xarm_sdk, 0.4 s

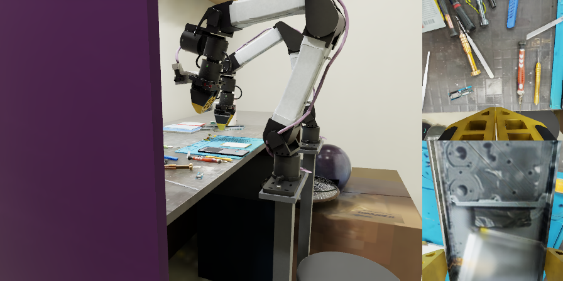R 332 -172 61, 10 4 -99, 21 -98 -2, 76. L 247 205 166, 30 0 -95, 0 -100 0, 0. Camera -134 961 250, 41 -89 -20, -91 -42 -1
right.set_servo_cartesian([332.1, -172.4, 60.8, -178.8, -6.4, 12.3])
right.set_gripper_position(683)
left.set_servo_cartesian([246.9, 205.1, 166.3, 180.0, -17.4, 0.1])
left.set_gripper_position(0)

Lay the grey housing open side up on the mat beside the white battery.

right.set_servo_cartesian([272.4, -182.1, 57.7, -179.8, -8.3, 0.3])
right.set_gripper_position(584)
left.set_servo_cartesian([246.7, 205.2, 166.4, 180.0, -17.3, 0.1])
